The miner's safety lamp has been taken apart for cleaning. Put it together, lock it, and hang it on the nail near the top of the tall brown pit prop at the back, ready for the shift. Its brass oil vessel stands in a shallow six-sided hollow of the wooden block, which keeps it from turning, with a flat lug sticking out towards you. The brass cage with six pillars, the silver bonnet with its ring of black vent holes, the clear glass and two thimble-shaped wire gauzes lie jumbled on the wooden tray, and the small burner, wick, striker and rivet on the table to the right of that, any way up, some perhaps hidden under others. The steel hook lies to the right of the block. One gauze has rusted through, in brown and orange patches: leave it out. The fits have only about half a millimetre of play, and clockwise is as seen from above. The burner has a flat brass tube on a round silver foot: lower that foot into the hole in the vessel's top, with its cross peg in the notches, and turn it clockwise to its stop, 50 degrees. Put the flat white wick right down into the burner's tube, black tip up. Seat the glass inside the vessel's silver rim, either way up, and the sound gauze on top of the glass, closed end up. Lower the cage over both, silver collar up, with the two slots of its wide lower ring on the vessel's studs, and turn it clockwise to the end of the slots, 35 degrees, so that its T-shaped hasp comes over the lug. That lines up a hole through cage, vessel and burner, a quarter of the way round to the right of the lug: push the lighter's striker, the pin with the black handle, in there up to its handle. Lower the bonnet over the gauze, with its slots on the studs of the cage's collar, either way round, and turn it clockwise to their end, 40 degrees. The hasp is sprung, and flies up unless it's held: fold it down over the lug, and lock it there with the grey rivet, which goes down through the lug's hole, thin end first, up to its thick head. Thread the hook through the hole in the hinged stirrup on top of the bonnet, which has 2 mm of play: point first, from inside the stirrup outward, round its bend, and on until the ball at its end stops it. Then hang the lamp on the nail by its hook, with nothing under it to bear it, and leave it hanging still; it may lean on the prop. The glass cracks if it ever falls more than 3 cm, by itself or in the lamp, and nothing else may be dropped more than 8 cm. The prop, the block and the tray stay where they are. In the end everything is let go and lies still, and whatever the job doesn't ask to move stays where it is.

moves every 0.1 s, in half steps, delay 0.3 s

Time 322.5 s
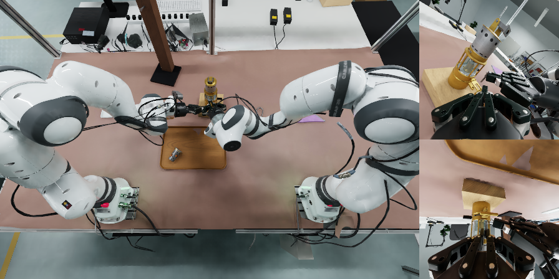C570 R497695374474545586404498472009e600585301 L494701368593530522537436433000e401580298

R502494517505504498492
R502490517507504499492
R502486517507504499492
R500484516506504501492
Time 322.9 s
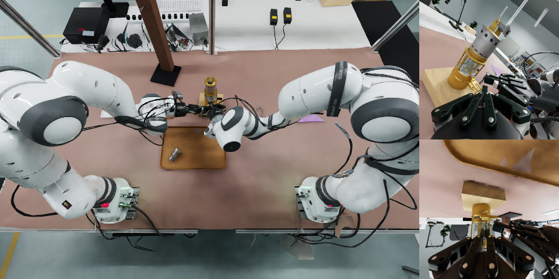C570 R497697374474545585404499472009e599586302 L494701368593530522537436433000e401580297

R502484517506504501492
R502484517506504501492
R501488514
R501492507
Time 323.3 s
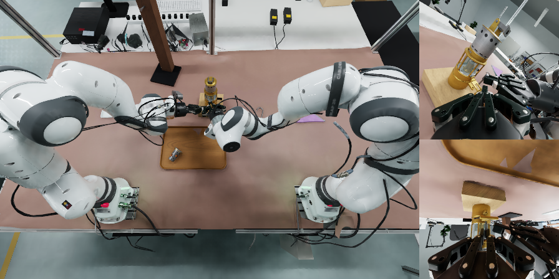C570 R497697374475544586404499472009e599587302 L494701368593530522537436433000e401580297

R501496503
hold
hold
hold
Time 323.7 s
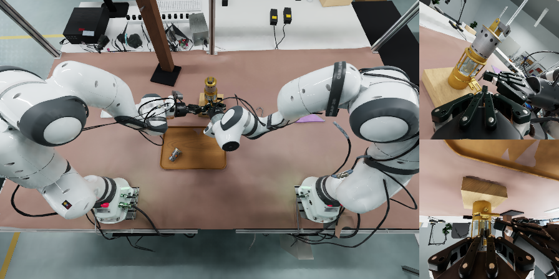C570 R497695376476543587404499474009e599587302 L494701368593530522537436433000e401580297

L495506502500504500500
L488512500500510500500
L488518500500510500500
L491524500499508502500
L494530499499508502500
L500534496499508502500
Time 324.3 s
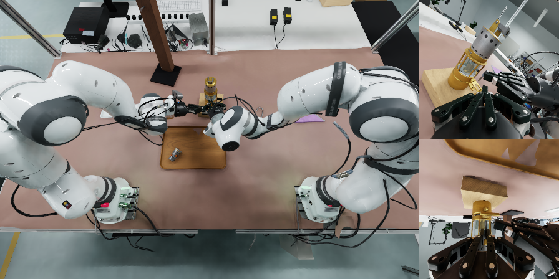C570 R497695376476542587404499474009e598587302 L493700368593529521536436432000e401580298

L500534496501508503500
L502536497501508503500
L500534500501508503500
L502534501503508504500
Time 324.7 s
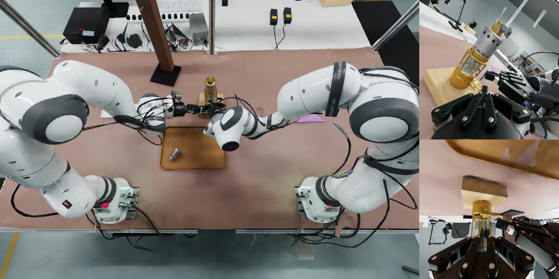C570 R497695376476542587404499474009e598587302 L492702368593529521535435433000e401581299

L501534503503508504500
L502534505503508502500
L503530506503508502500
L503528506505508503500
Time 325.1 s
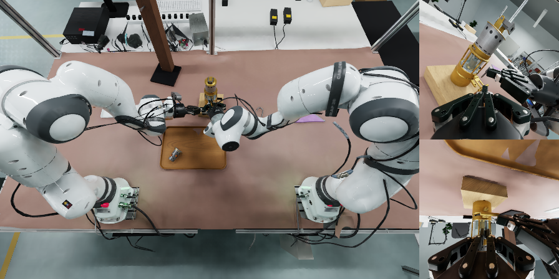C570 R497695376476542587404499474009e598587302 L492703368593529521535435433000e401582299

L505524507505508503500
L506522506505508503500
L506522506505508503500
L506522506505506503500
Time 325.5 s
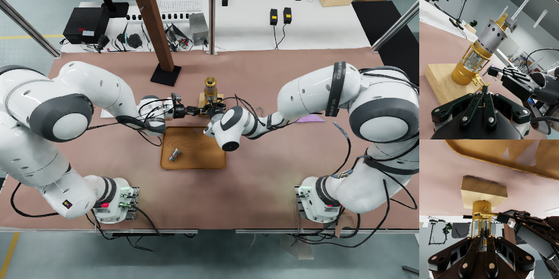C570 R497695376476542587404499474009e598587302 L491705368593529521535434433000e402582300

L504526509503506502500
L504526509
L501524510
L501522510
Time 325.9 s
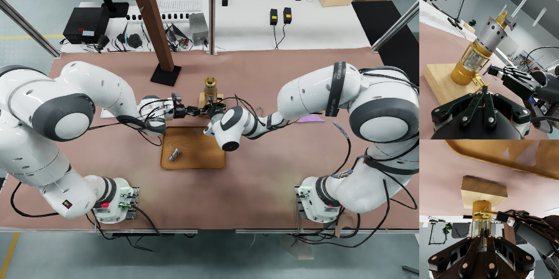C570 R497695376476542587404499474009e598587302 L492706368594529519534435432000e402583301

L501518510
L500516512
L500510509
L500506504
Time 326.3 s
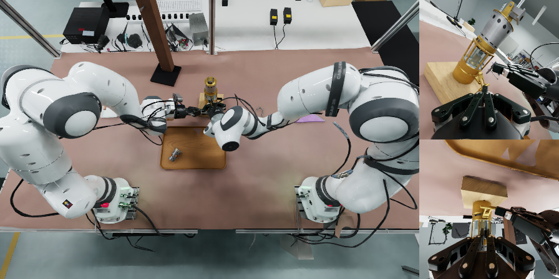C570 R497695376476542587404499474009e598587302 L492710369594529519534436431000e404586304

hold
hold
hold
hold
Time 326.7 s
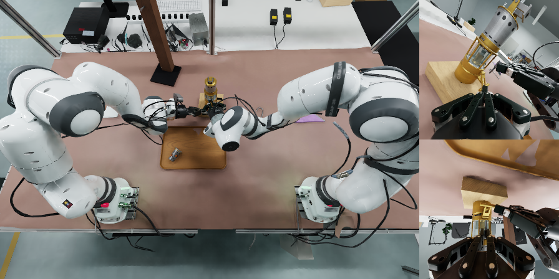C570 R497695376476542587404499474009e598587302 L492711370594529519534436431000e405587305

L500502504
L501506507
L500510512
L501514514
L500516516
L502516517
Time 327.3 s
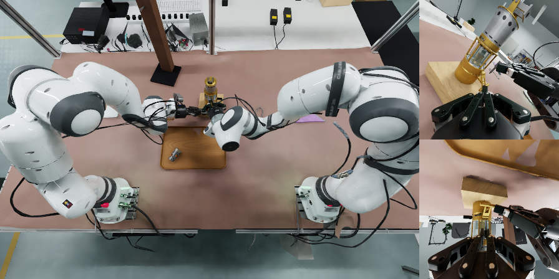C570 R497695376476542587404499474009e598587302 L492712371594529518534436431000e405588306

L502512513
L502508508
L500504504
hold
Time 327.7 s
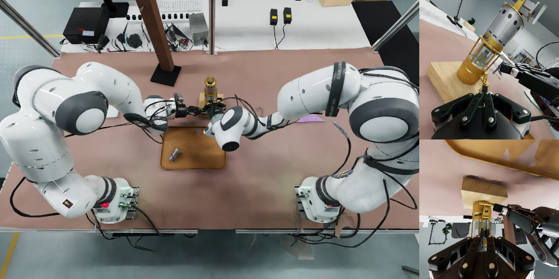C570 R497695376476542587404499474009e598587302 L492713372594529518534436431000e405589307

hold
hold
L500502504
L501506510
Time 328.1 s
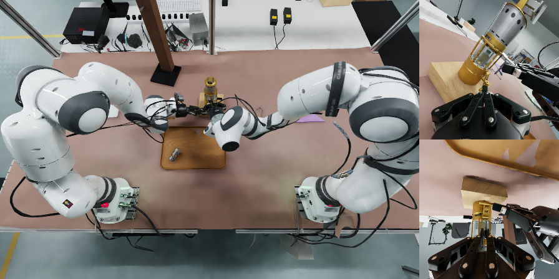C570 R497695376476542587404499474009e598587302 L492714373594529518534436431000e406590308

L501508514
L501508519
L503508520
L502506522
L503504515
L501502510
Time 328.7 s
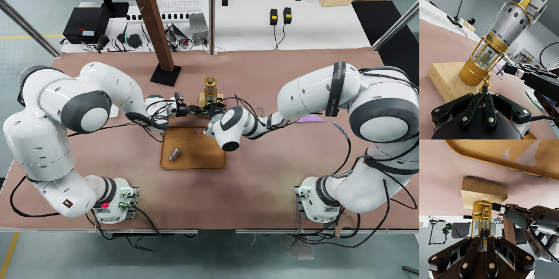C570 R497695376476542587404499474009e598587302 L493715375594530518533437430000e406591309

L502500505
hold
hold
hold
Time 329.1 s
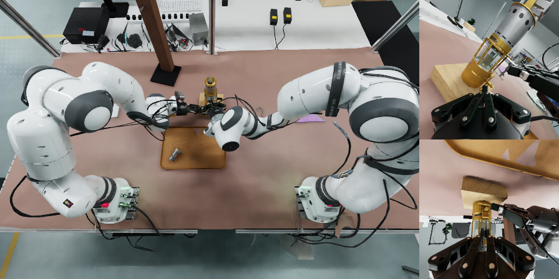C570 R497695376476542587404499474009e598587302 L493716377594529518533437430000e407592310

hold
hold
hold
hold
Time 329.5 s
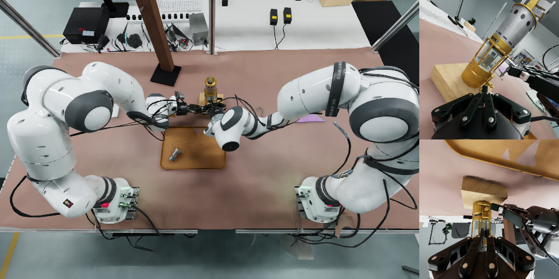C570 R497695376476542587404499474009e598587302 L493716377594529518533436431000e407592310

R497504498498506499491
R490510497498512499491
R492518498498512499491
R492528498498512499491
R491536500498508499491
R492538502497508498491
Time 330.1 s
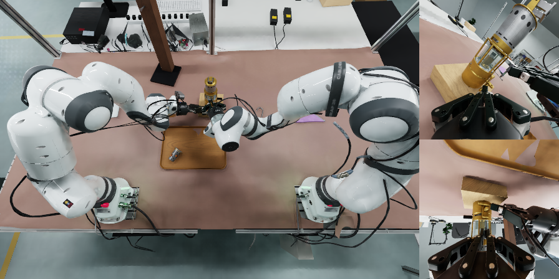C570 R497695376477542588403499475009e598587302 L493715377594529518533436431000e407592310

R491536504498508499491
R490532506499506497491
R488528505
R488526505
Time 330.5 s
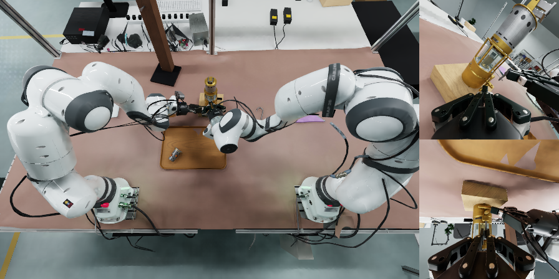C570 R497699375478543588403499476009e597589303 L493715377594529518533436431000e407592310

R488522505
R487518507
R487516507
R489512508
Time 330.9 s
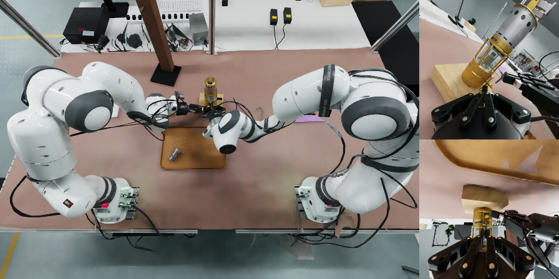C570 R497701375479544588403499477009e596590304 L493715377594529518533436431000e407592310

R489512508
R489510508
R489510508
R489508508
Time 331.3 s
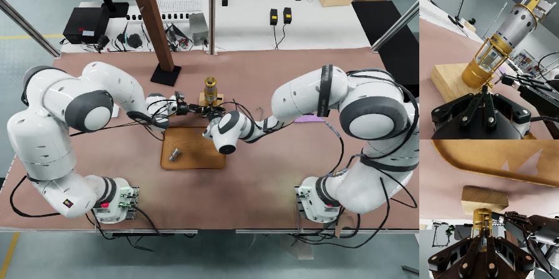C570 R497702375479544587403499477009e595591305 L493715377594529518533436431000e407592310

R489510508
R488512505
R491512504
R495510502
R499506502
R500504500
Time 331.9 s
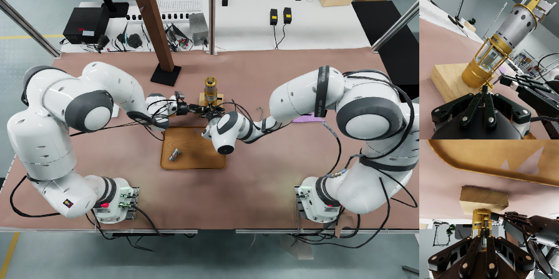C570 R496703375480543588402500478009e594592305 L493715377594529518533436431000e407592310

R500504500
R500506500
R500508500
R500510500
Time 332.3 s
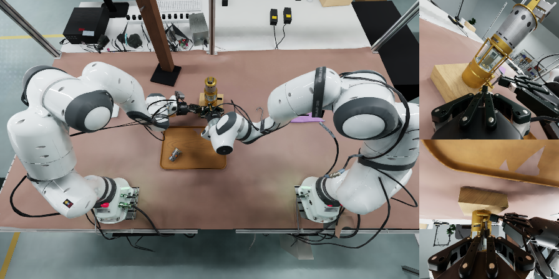C570 R496704375481543588402500479009e593593305 L493715377594529518534436431000e407592310

R500514500
R500516500
R499512502
R497506501
hold
R497496501
R497496501
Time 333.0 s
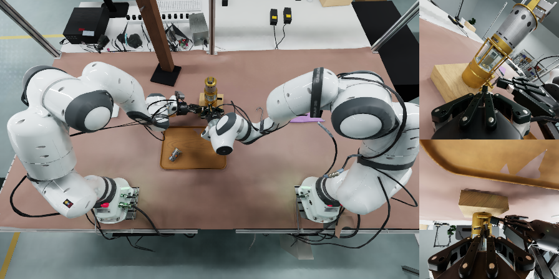C570 R496706375481544588402500479009e593594306 L493716377594529518534436431000e407592310

R497496501
R497496501
R497496501
R497496501
R497496501
R497496501
R497496501
R497496501
R497502501
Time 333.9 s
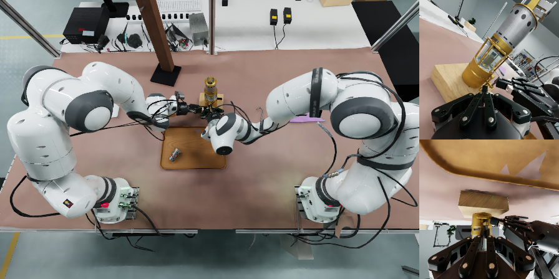C570 R496706375481543588402500479009e593594306 L493716377594530518534436431000e407592310

R497508501
R497510501
R497514501
R497518501
R497522501
R497526501
